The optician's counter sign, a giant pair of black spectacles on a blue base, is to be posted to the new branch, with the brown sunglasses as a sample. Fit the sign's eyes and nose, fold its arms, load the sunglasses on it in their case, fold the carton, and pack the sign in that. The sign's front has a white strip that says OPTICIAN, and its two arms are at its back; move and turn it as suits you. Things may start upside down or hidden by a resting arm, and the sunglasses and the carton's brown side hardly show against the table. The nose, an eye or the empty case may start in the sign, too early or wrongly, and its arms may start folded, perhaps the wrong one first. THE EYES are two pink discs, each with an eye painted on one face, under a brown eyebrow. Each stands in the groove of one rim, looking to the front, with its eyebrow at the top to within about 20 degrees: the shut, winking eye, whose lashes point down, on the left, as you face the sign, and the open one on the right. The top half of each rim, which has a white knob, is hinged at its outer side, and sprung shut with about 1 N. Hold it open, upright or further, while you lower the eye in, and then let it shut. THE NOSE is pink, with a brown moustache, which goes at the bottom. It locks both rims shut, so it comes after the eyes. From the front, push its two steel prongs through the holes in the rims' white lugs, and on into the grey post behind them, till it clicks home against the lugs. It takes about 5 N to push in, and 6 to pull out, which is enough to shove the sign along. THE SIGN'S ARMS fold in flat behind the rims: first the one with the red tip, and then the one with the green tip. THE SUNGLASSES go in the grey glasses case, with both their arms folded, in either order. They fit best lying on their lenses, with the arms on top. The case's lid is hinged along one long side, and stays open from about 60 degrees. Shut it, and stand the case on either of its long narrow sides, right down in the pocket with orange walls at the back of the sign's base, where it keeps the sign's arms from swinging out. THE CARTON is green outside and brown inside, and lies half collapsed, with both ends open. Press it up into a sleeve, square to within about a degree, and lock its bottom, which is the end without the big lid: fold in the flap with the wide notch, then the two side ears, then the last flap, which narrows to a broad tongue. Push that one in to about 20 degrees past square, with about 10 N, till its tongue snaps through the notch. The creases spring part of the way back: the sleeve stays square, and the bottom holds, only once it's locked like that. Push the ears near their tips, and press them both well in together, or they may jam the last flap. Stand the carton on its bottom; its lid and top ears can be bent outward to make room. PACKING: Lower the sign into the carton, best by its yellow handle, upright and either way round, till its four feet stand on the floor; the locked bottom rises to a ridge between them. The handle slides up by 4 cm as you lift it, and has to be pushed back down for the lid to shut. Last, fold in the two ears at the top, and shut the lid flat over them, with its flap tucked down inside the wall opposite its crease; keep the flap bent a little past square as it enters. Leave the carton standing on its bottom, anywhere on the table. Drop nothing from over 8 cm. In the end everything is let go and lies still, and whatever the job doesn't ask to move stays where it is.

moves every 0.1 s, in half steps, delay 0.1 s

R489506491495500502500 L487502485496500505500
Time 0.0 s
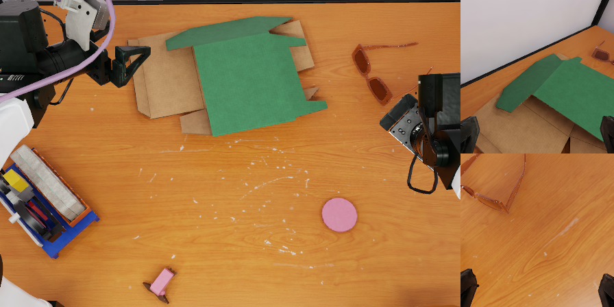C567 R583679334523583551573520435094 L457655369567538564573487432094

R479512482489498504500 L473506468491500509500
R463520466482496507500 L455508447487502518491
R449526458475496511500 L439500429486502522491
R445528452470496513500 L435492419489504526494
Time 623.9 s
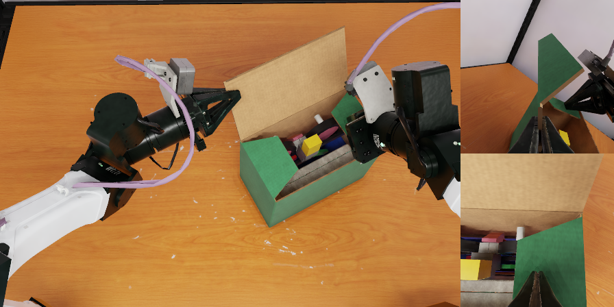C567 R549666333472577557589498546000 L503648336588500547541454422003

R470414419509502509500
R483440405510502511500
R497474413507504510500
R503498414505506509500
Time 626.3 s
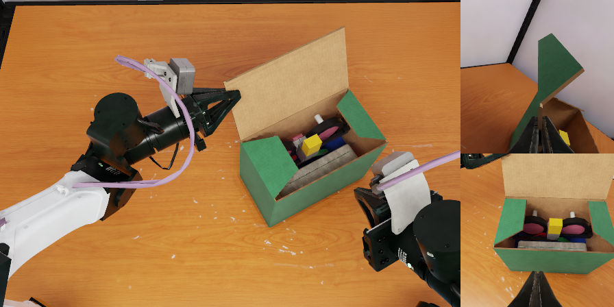C567 R543643294461557572588500547000 L503648336588500547541454422003

R500520500
R499520502
R499520502
R499520502
R499520502
R499520502
R499520502
R499520502
R499516502
R499508502
hold
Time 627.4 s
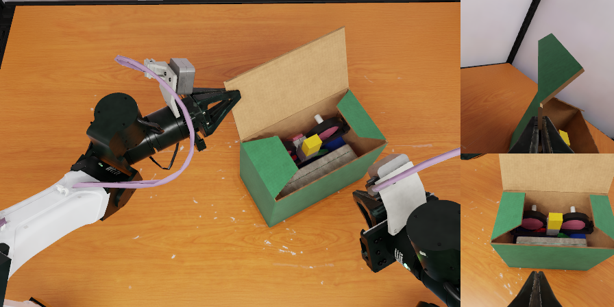C567 R543645294462559571588499547000 L503648336588500547541454422003

hold
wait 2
R497496501
R497496501
R497496501
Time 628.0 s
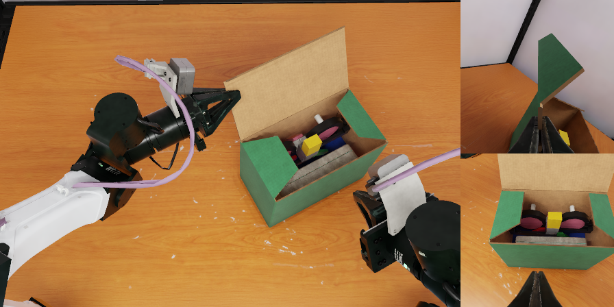C567 R543646294463559571588499547000 L503648336588500547541454422003

R497496501
R497496501
R497496501
R497496501 L502498495507500503498
R497496501 L507496490514500508498
R497496501 L512492479528500515498
R497498501 L516488468542500523498
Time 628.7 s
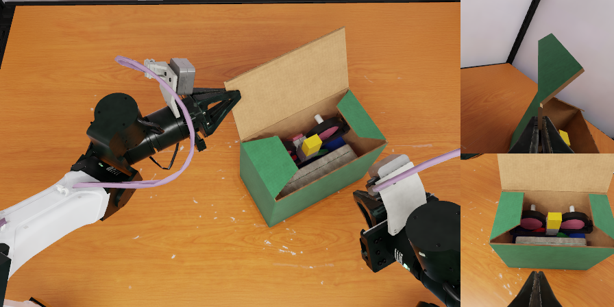C567 R543646294463559572589500547000 L504647336588500547542455421003

L520488459551498527498
L519490456557498530498
L517492457559498530498
L517496457560498533498
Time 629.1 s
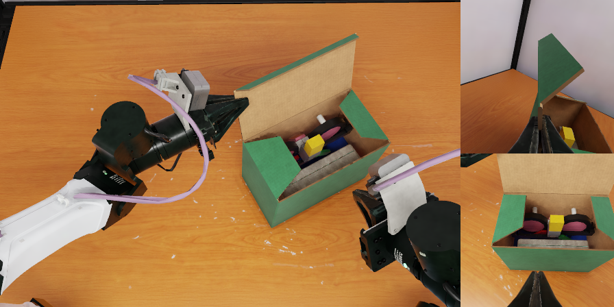C567 R543645294462558572589500547000 L507646332588500547546477414003

R494506499502500501500 L518500455560498533498
R488512501504500502500 L517504457560498533498
R479520504507500505500 L515508456560498533498
R473524508510502507500 L514512458560498533498
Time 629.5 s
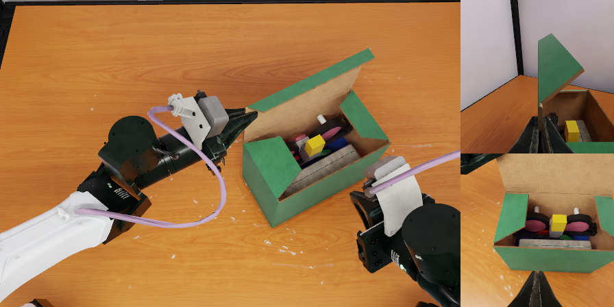C567 R542646294462558572588500547000 L510645327588500547547503412003

R467524510513504510500 L514516458560498533498
R467522511515504511500 L513518460560498533498
R466518513517506512500 L513522462560498533498
R467516516516508514500 L513526462560498533498
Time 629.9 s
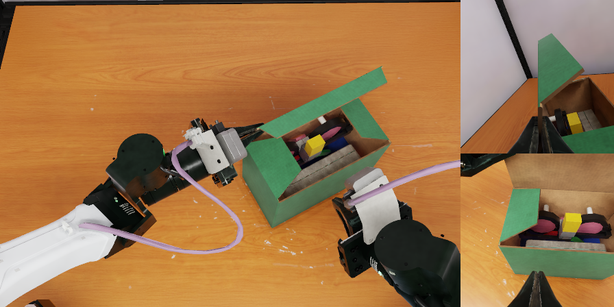C567 R537653293460555573587499549000 L513646321588500547545531416003

R471508516514508513500 L512530464560498533498
R476504514512508512500 L511532465560498533498
R485496513509506509500 L511536470560498533498
R491496509507504505500 L510536474558498532498
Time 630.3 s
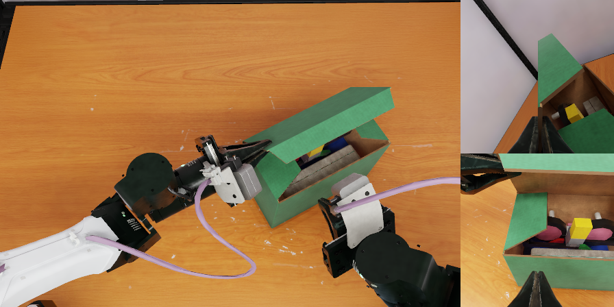C567 R533657295458549576588500548000 L515649316588500547539557428003

R497494507504504502500 L506532481546498525498
R500496504 L504530486542498523498
R500500504 L502528490537500521498
L502528490537500521498
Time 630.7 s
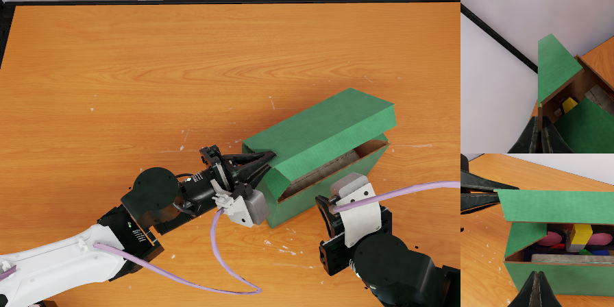C567 R532656295458546578588501547000 L517653312588500547531576443003

L502528490535498520498
L501524494528498515498
L501524494528498515498
L501524494528498515498
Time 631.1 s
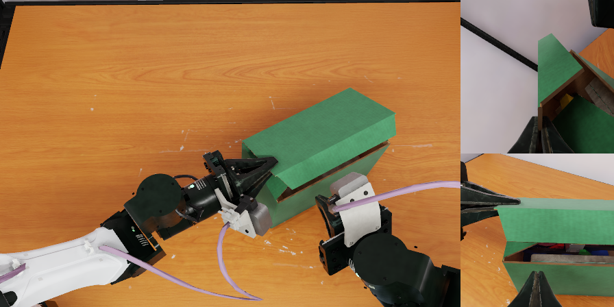C567 R532656296459546578588500547000 L518655311588500547525584452003

L501522494527498514498
L499518497521498512498
L498512499514500508498
L498510499512500507498
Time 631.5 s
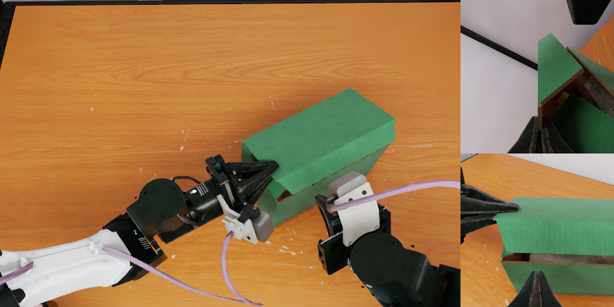C567 R532657296459547579589499546000 L518657310588500547522588458003

L498510499510500507498
L498510499510500507498
L498510499510500507498
L497510501510498507498
L497510501510498507498
L497510501510500507498
L498510499510500507498
L498510499510500507498
L498510499510500507498
L497510501510498507498
L498510499510500507498
L497510501510500507498
L498510499510500507498
L498510499510500507498
L497510501510498507498
L498510499510500507498
L498510499510500507498
L498510499510500507498
L497510501510498507498
L497510501510498507498
L498510499510500507498
L498510499510500507498
L498510499510500507498
L498510499510500507498
L497510501510500507498
R498508510 L497510501510500507498
R497518521 L498510499510500507498
R495526531 L498510499510498507498
R491536535 L497510501510498507498
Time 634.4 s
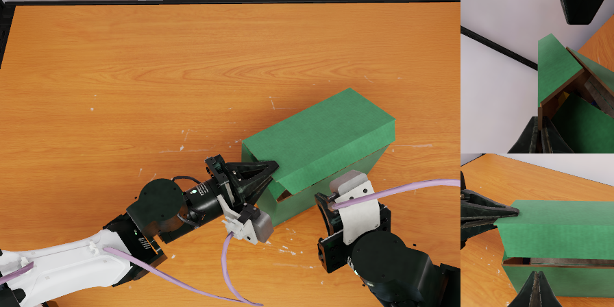C567 R532655297459545579589501545000 L518657310588500547522588458003

R487546529498494495500 L497510501510500507498
R486544522498492495500 L498510499510500507498
R487538518499490497500 L498510499510500507498
R491530511499492497500 L498510499510500507498
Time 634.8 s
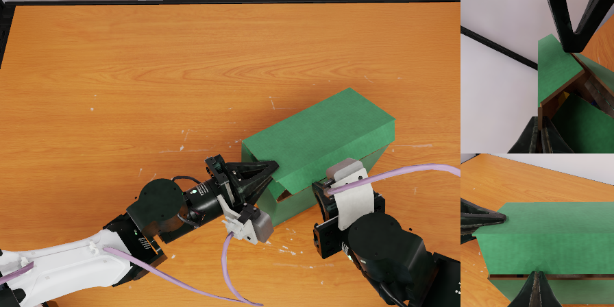C567 R531658302460546579590502544000 L518657310588500547522588459003

R492530514499494497500 L498510499510500507498
R493532516500494496500 L499510497508500506498
R491534520500496496500 L499510497508502506498
R491536520 L500510496508502506498
